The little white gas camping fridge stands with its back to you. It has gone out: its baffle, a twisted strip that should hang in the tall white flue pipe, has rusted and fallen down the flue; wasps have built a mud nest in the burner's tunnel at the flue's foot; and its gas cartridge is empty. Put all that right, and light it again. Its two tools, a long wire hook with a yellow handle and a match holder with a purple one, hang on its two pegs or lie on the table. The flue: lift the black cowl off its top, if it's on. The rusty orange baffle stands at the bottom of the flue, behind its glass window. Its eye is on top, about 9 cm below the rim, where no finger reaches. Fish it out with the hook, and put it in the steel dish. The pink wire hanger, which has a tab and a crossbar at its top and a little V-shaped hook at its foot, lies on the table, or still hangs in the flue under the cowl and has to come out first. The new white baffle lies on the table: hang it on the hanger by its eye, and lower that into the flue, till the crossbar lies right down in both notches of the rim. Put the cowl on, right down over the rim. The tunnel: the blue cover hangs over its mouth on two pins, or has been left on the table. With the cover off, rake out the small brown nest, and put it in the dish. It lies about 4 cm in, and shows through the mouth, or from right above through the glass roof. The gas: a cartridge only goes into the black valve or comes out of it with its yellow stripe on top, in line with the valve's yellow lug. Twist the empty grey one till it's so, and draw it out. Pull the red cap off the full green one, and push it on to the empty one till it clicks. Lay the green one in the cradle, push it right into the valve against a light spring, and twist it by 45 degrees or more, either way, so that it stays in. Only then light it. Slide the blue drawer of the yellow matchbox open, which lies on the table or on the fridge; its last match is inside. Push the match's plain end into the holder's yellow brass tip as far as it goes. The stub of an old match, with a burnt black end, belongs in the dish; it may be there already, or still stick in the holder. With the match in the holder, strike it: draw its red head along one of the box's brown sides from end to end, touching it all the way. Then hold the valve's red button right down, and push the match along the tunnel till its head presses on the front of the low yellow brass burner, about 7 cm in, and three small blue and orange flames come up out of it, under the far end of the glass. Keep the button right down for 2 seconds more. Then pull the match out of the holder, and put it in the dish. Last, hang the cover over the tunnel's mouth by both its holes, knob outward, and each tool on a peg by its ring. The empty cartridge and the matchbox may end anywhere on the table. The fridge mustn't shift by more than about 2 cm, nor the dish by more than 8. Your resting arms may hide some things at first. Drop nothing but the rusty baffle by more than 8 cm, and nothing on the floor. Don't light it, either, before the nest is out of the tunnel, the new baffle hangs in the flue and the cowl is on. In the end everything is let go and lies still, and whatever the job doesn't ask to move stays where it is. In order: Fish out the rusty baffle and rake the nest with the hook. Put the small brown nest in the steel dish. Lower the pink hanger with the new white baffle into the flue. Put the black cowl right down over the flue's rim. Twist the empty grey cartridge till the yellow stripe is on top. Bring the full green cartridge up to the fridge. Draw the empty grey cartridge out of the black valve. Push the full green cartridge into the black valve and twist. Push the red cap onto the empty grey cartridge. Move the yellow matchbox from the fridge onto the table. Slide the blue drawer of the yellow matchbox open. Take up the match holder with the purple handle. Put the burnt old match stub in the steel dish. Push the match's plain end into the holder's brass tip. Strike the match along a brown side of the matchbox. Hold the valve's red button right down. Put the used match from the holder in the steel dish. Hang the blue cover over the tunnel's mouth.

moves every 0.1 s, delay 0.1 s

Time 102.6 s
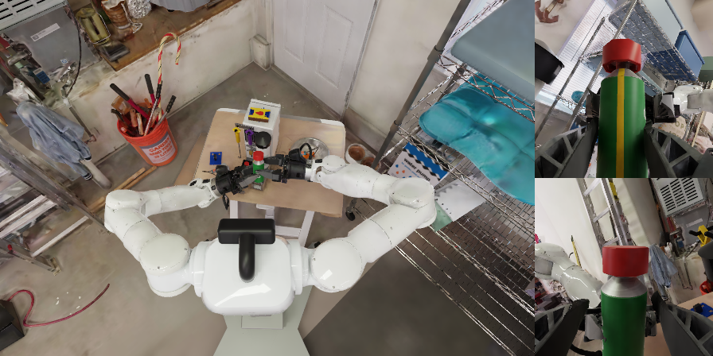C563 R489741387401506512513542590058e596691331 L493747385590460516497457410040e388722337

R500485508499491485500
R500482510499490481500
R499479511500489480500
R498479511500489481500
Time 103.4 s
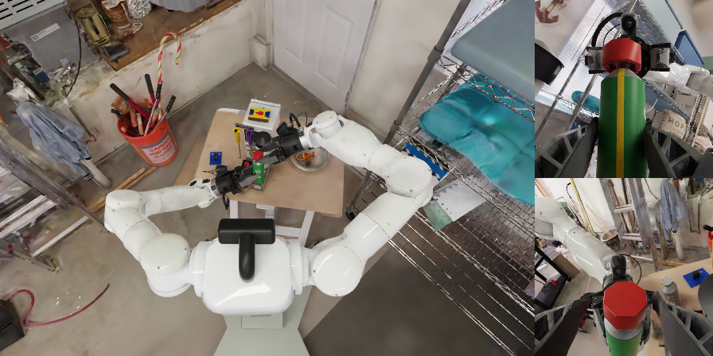C563 R489732391411545488510543590058e588675337 L493747385590460516497457410040e388722337

R501503500
R501502500
R501502500
R501502500
R501502500
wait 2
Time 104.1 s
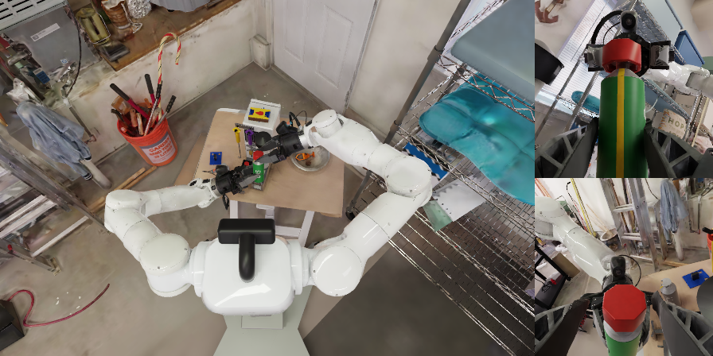C563 R489732392411545488510543590058e588675338 L493747385590460516497457410040e388722337

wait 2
R500501501500500499500
R499502501
R499501501500500499460
R500500501500500499460
R500500501500500499460
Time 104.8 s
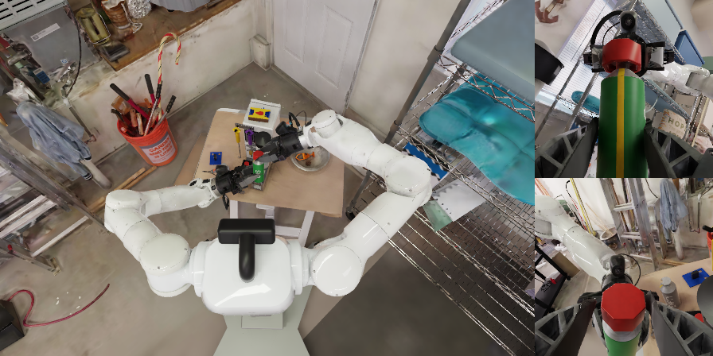C563 R488733392412546488510543590040e588675338 L493747385590460516497457410040e388722337

R500499501500500499466
R500499501500500500466
R500499501500500500466
hold
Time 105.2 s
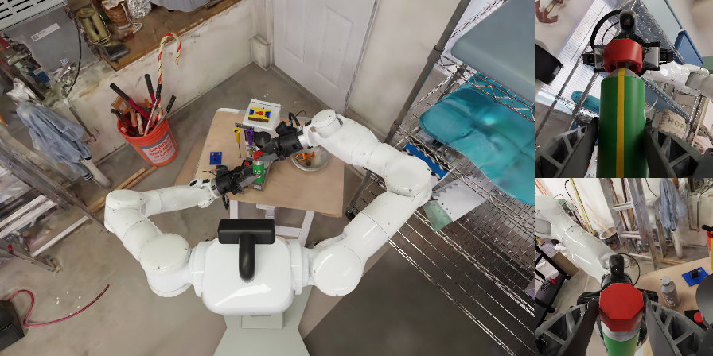C563 R488733392412546488510543590035e587675338 L493747385590460516497457410040e388722337

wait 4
R500497501
R500493503
R500489505
R499485507
R499483508
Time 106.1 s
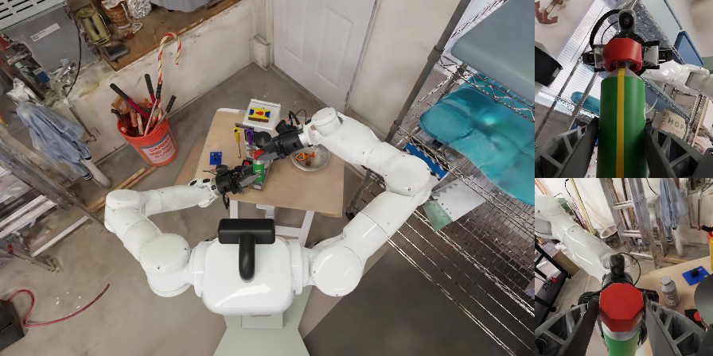C563 R489731393412546487510544589035e587675338 L493747385590460515497457410040e388722337

R499484507
R499490504
R499494502
R499498500
